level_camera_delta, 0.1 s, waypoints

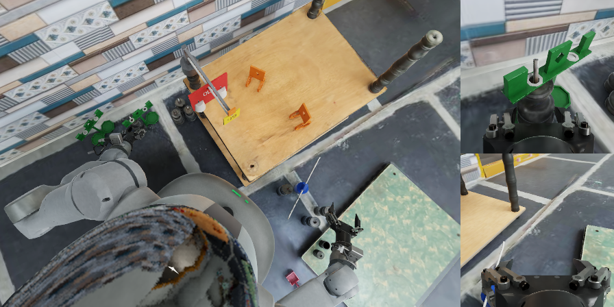R 450 1018 0, 36 57 74, 89 2 -45, 97. L -456 1195 400, 2 70 72, 99 -10 7, 59. Camera 1257, 0 98 21, 100 0 0

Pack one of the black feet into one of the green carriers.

L498505501507500506459
